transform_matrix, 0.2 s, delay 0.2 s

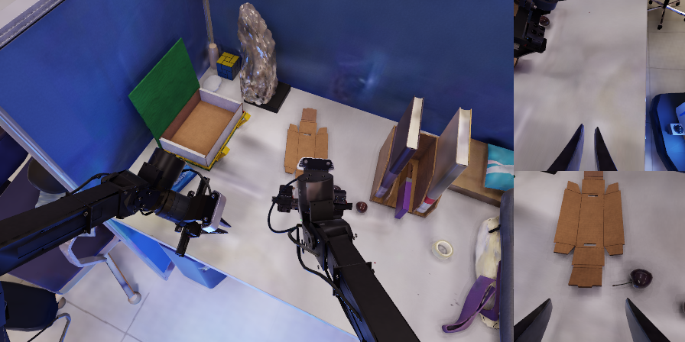R 539 -108 61, 72 10 -69, 14 -99 0, 70. L 400 57 78, 6 -79 -60, -99 0 -11, 13. Camera 166 -77 747, 50 13 -86, 24 -97 0
right matrix: 0.681 0.143 0.719 0.539 0.101 -0.990 0.102 -0.108 0.726 0.003 -0.688 0.061; gripper: 0.070
left matrix: -0.089 -0.994 0.063 0.400 -0.608 0.004 -0.794 0.057 0.789 -0.109 -0.605 0.078; gripper: 0.013

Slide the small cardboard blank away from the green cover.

right matrix: 0.682 0.126 0.721 0.559 0.088 -0.992 0.089 -0.098 0.726 0.003 -0.688 0.045
left matrix: -0.089 -0.994 0.065 0.400 -0.608 0.002 -0.794 0.057 0.789 -0.110 -0.604 0.078; gripper: 0.014
